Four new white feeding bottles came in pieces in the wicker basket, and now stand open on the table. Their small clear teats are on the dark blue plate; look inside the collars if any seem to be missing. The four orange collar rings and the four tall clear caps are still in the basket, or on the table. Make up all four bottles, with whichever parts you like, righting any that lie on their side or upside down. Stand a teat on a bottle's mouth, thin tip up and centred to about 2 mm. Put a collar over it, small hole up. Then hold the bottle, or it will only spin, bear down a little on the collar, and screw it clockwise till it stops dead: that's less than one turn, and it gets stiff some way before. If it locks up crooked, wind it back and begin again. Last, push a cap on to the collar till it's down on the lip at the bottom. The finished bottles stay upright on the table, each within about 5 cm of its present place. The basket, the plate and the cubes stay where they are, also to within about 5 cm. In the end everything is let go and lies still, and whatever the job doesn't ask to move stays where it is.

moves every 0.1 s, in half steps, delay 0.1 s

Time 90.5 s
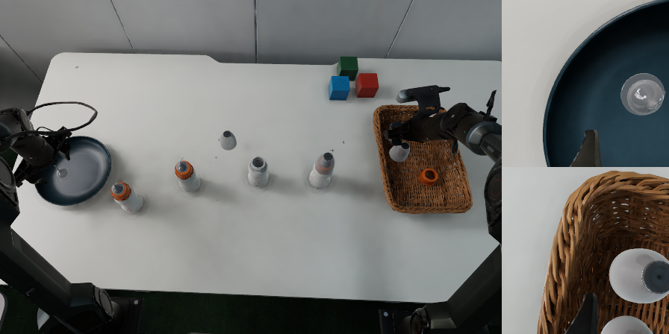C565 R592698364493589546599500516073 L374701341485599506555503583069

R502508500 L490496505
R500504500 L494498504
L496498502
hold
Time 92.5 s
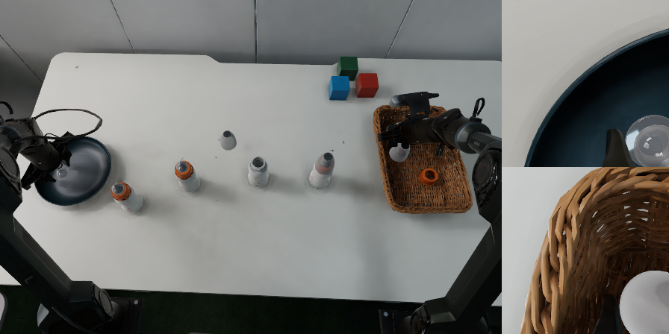C565 R591710369489588546599504517052 L370711344482598509553502585044

R500498504 L506504496
L504504496
L502502498
hold
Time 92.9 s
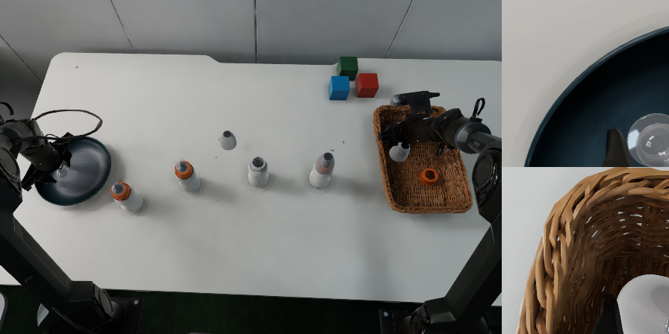C565 R591710370489588547599503516052 L370712343482598508552503585044

hold
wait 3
R500500498500500500478 L500500500500500500472
R500500500500500500478 L500500500500500500472
R500500500500500500488 L500500500500500500485
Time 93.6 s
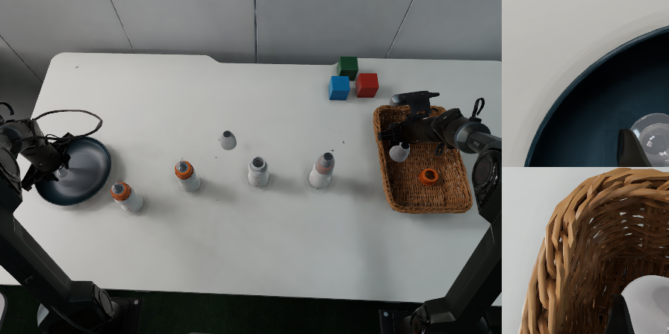C565 R591710370489587547599503516043 L370712343482598508552503585026

R500500500500500500488 L500500500500500500495
R500500498500500500488 L500500500500500500495
L500500500500500500495
L500500500500500500505
hold
R500470498 L502472500498508500500
R500440498 L502444502498516500500
R476410504500496502490 L532412506502526504500
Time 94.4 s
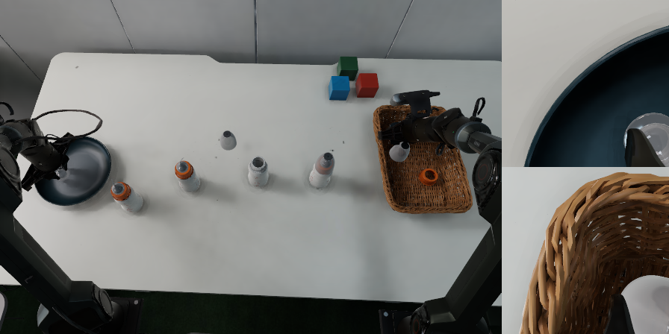C565 R591708370490587548599503516043 L371711343482598508553503585021

R454396507498488502490 L563386510506534506500
R403420512496474502490 L595380506510540505500
R365452515496466500490 L612388497510546505500
R338472509496460500490 L619396480512548505500
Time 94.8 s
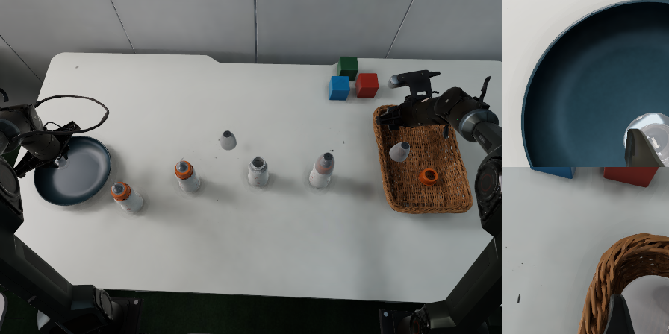C565 R582693373485587548597504524043 L380694344481597515567502574021

R332480501496458500490 L620400470512548505500
R335482491494458498490 L612410461512546505500
R339484485494460498490 L603420455512544503500
R340484473494460496490 L579442459510536503500
